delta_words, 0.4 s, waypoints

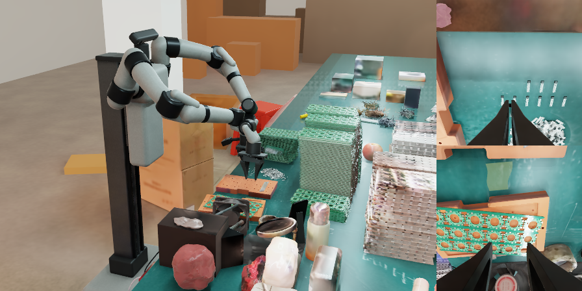R 126 714 1608, -7 98 -20, 94 -1 -35, 33. L 121 775 1897, -1 100 0, 33 1 94, 2. Camera 828, 0 34 94, 100 0 0

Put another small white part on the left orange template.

R left 18 up 11 near 29 ccw 1 open 1 L left 24 up 2 near 49 tipaway 0 close 2
